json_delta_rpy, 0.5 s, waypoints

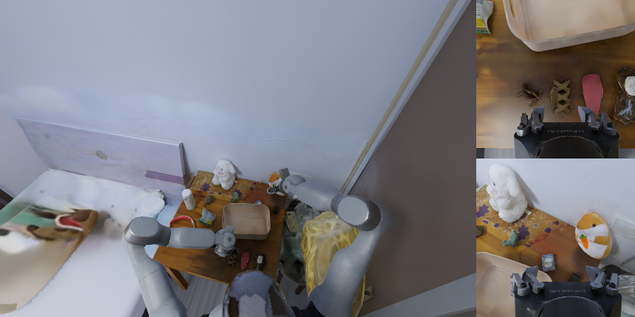R 647 -220 317, 53 11 -84, 19 -98 -1, 80. L 375 65 122, 16 -5 -99, -32 -95 0, 58. Camera -63 31 1343, 69 -4 -72, -8 -100 -2

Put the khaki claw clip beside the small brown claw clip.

{"right": {"position": {"x": 0.2, "y": 0.0, "z": 0.2}, "rotation": {"roll": 0.1, "pitch": 0.0, "yaw": 0.0}, "grip": 0.79}, "left": {"position": {"x": -3.6, "y": -0.5, "z": 28.6}, "rotation": {"roll": -0.2, "pitch": -0.2, "yaw": -0.4}, "grip": 0.58}}
